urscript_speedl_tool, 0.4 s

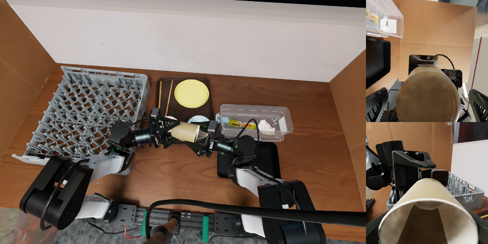R 31 604 266, -94 -6 34, 34 2 94, 72. L -16 603 280, 98 -6 19, -7 -100 6, 91. Camera 849, 1 89 46, 100 -1 0

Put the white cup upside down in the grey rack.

speedl(in_tool([0.000, 0.000, 0.000, 0.00, 0.00, 0.00]), a=5) # right
rq_move(67) # right
speedl(in_tool([-0.003, -0.005, 0.003, 0.01, 0.00, -0.02]), a=5) # left
rq_move(37) # left
